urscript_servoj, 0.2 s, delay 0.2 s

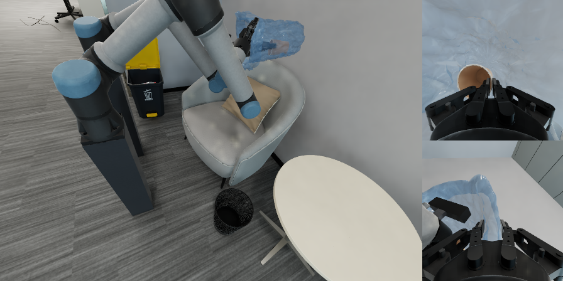R joints -195 -39 93 -279 -47 -39, 675 -115 1069, 67 53 52, -23 -52 82, 33. L joints -218 -27 71 -234 -67 -28, 826 -104 980, 96 -25 16, -29 -80 52, 6. Camera 161 -823 1242, 33 59 -74, 92 -38 11
servoj([-3.3972, -0.6756, 1.6151, -4.8769, -0.8233, -0.6873]) # right
rq_move(157) # right
servoj([-3.8021, -0.4734, 1.2401, -4.0812, -1.1688, -0.4852]) # left
rq_move(238) # left

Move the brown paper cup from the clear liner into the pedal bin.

rq_move(255) # right
servoj([-3.8014, -0.4684, 1.2635, -4.1518, -1.1971, -0.2615]) # left
rq_move(255) # left
